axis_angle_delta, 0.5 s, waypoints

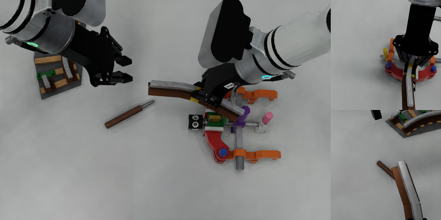R 384 -47 165, 9 46 -88, 96 -26 -3, 10. L 383 79 252, 7 -50 -86, -100 -6 -5, 23. Camera 110 14 790, 35 0 -93, 0 -100 0

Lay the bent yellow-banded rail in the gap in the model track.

right position: 0.4 1.9 0.1; rotation: 0.29 -0.27 0.92 4.6; gripper: 0.0
left rotation: -0.51 0.04 0.86 0.1; gripper: 2.3
